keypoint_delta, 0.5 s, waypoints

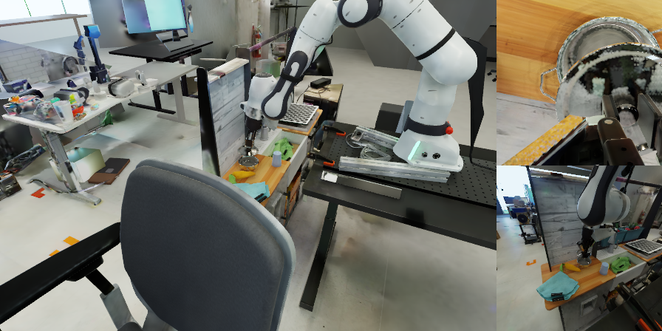R 4 650 1102, -16 99 4, -18 1 -98, 17. Camera 756, 0 56 83, 100 0 0

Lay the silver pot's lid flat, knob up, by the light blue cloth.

R577464430498502475509501508
